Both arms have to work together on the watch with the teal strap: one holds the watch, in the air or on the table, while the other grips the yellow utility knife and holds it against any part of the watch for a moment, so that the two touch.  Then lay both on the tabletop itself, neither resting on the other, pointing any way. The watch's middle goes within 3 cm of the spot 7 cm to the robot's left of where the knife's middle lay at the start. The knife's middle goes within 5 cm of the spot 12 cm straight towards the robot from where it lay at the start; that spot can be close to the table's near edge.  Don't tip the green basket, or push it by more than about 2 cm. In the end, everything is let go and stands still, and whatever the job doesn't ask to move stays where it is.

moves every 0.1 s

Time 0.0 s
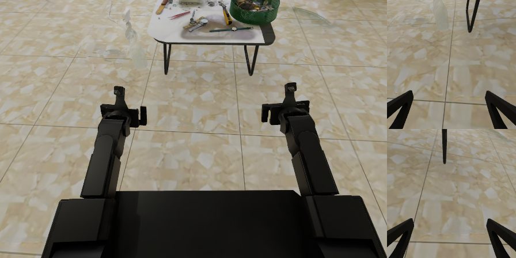C561 R578630349513555583598482497099e582605232 L438632347492554584599512502099e434606230

R499495503499499500500 L510496499498503500500
R499491505497498500500 L520493497495507500500
R497484509497497500493 L530485497495510500492
R498474516499497500493 L535480498495512501492
R500471518500497499500 L534478500496512501495
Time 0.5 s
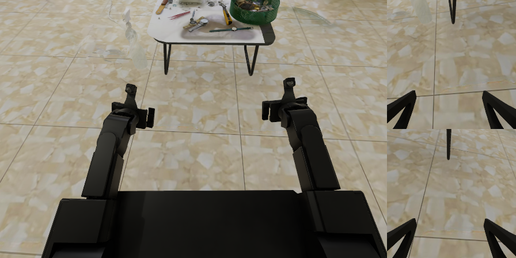C561 R576628351510561579599484501092e582605235 L450630345504564577598512486091e434606231

R500473516499496499496 L532476501497511501494
R498476514498496499500 L532477500496511501494
R499476514498497499500 L532479500496511501500
R498475514499496499495 L533478501496511501494
R499474514498496499495 L534478500496512501494
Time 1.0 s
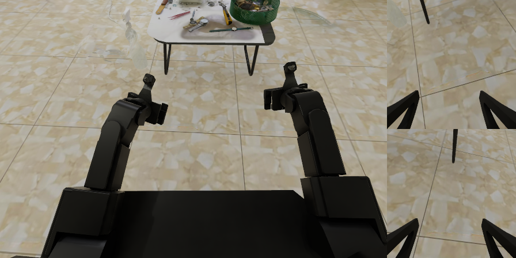C561 R574620355504567574599485508084e584603243 L465623343516573567593511466081e434605238

R500476513498497499500 L534479500496511501500
R499474515499497499495 L535479499496511501494
R498476514498496499495 L539479499496512501494
R499476514498496499500 L539479499496511501500
R501476514498497499495 L539479499496511501494
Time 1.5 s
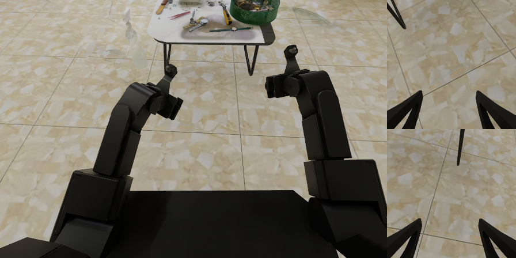C561 R572612360500571570598486514076e586600251 L481616341525580555585510448072e437604248

R500478514497497499495 L540480498495512501494
R500480513497497499500 L538480498496512501500
R501481513497497499496 L538481499496511502495
R502484512496498499500 L538484497494511503495
R502485512496498499500 L539485498494511502500e507486533
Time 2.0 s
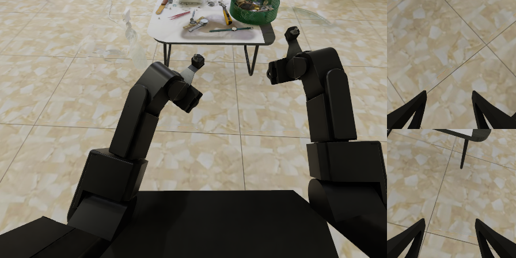C561 R570604364497575566597488519068e587596260 L495609339530586542574508433062e443601258

R500483513496497499495 L538484499495511503494e504483536
R501483513496497499495 L533486498495512506494
R502483513496498499500 L530488498495510505500
R502484512496498499495 L526489499496511508494e478454556
R501484512496497499495 L523490499496511509494e484449555
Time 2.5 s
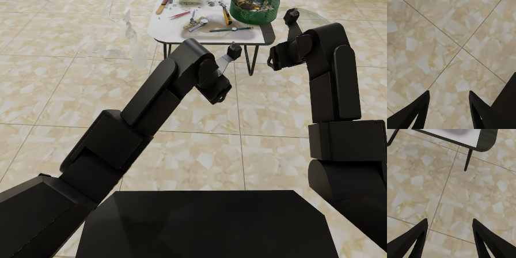C561 R567595369492580560596490526059e587591269 L517599336534591525557501418052e440586281

R502484512496498499500e511481520 L520490502497510510500
R503484512496498499495e512480520 L524490500497509507494
R505486510496498498495 L523493499496508506494
R504489509496499499500 L525492497497508505500e515466528
R503492507497499499500 L521491500498506504500e514469523
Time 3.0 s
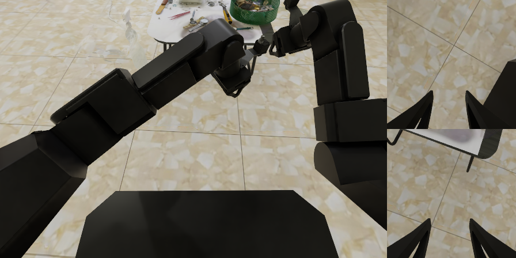C561 R566589372490583555595492530052e589584277 L527595335529595514544501410044e442568297

R502493506e511486510 L514494501499504504500
R502494505498500499500e513486508 L512497500499503503500
R507495505498500497500 L512497498498503502500e508479513
R507494505 L511496498498503502500e506473515
R505496504498500499500 L505494504502502504500
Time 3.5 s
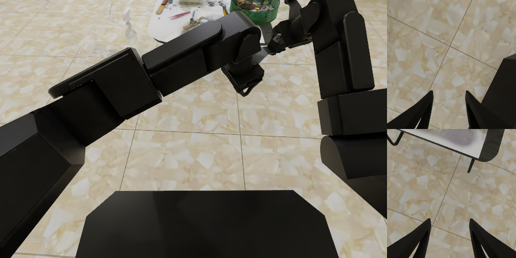C561 R565587374489584553595493531052e591581280 L533593334526596510538500407044e446559303

R504496504e513487506 L505497502499501502500
R504495505e515484507 L508500499499502502500e506479510
R509495504499499497500 L509497499e506474512
R508497503 L502495504502501503500
R506499503
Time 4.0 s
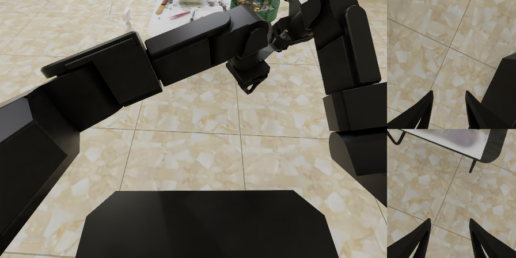C561 R564585375488585551594494532052e595577281 L535591335525596510536500407044e447551307

R506499502 L499502500
R506499502
R506499502
R506499502
R506499502
R506499502
R506498502
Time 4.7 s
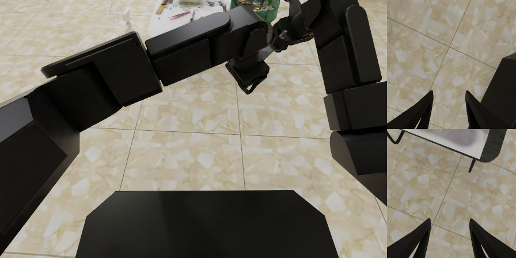C561 R565586375488585551594493532052e595577282 L535592335525596509537500407044e448551307

R504498501
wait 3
B504502499
B509503498
B514505497
B517506496
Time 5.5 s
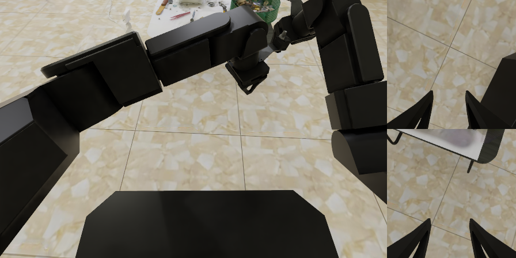C561 R566585376489585551595493532052e595576282 L535592335525596509537499407044e447551308

B519507495
B519507495
B519508495
B520508495
B520508495
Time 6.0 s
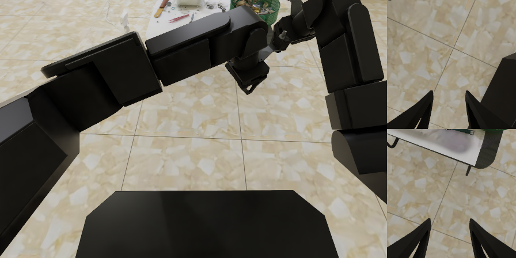C561 R570589376489585551595493532052e600580282 L539595336525596509536499407044e452555309

B520508495
B520507495
B519507495
B519507495
B519507495
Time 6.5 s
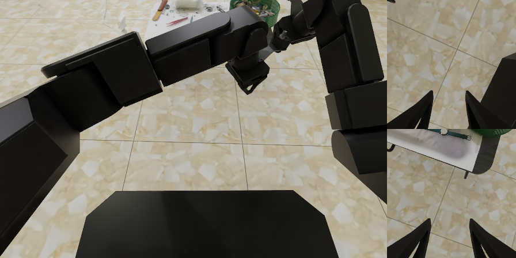C560 R568586377489585551595493532052e598577283 L537592337525596509536499407044e450552309

B519508494
B519508494
B519508495
B519508495
B520508495
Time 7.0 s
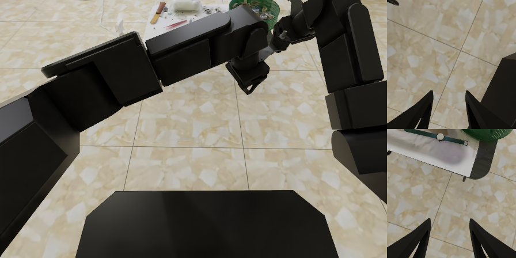C561 R565587378489585551595493531052e595578284 L535593338525596509536499407044e447553311

B520507495
B520507494
B519507494
B519508495
B519508495
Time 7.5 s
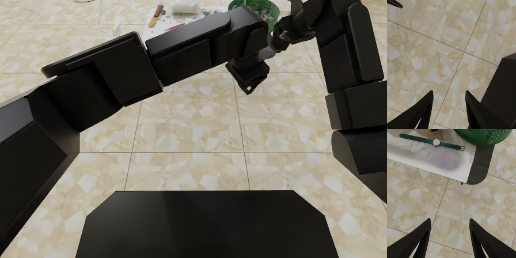C561 R567584373490585551595493530052e595575279 L535591333525596509535499406044e448550307

B519508495
B519508495
B519507495
B519507495
B520507495
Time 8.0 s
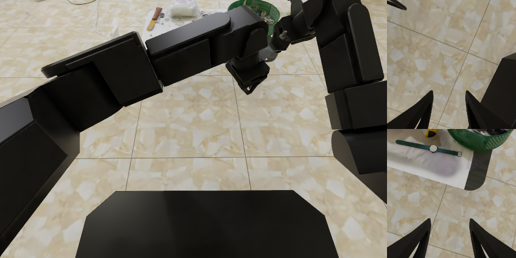C560 R567588373490585551595493531052e596579279 L536594333525596509536499407044e448554306

B520508495
B520508495
B520508494
B519508495
B519508495
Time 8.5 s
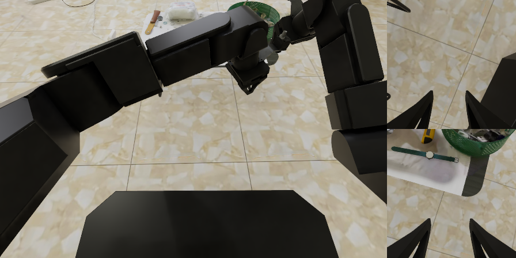C560 R564589376489585551594493532052e594580283 L534596336525596509537499407044e446555308

B519507495
B519507495
B519507495
B519508494
B519508494
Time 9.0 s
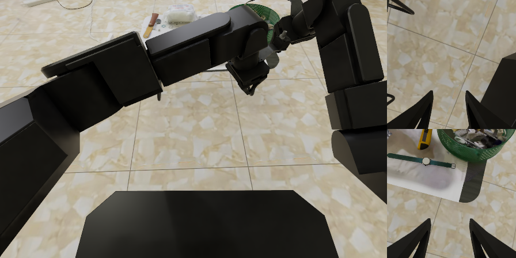C560 R566584377489585551594493532052e596575284 L536590337525596509537499407044e448550309

B519508495
B520508495
B520508495
B520507495
B520507495
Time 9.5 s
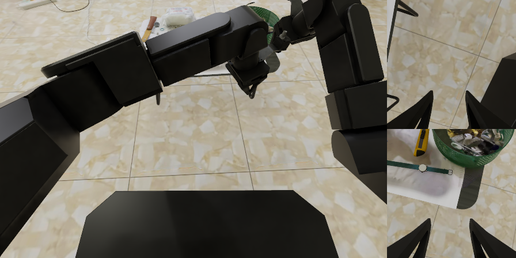C560 R566584374489585551595493531052e595575280 L535591334525596509536499407044e447550307

B519507495
B519508495
B519508495
B519508494
B519508494
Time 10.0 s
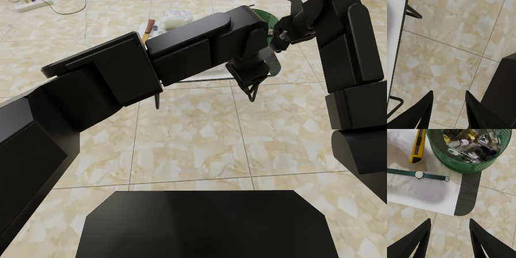C560 R565586377489585551594493533052e595577284 L535592337525596509537499407044e447552308

B519508495
B519507495
B519507495
B519507495
B519508495
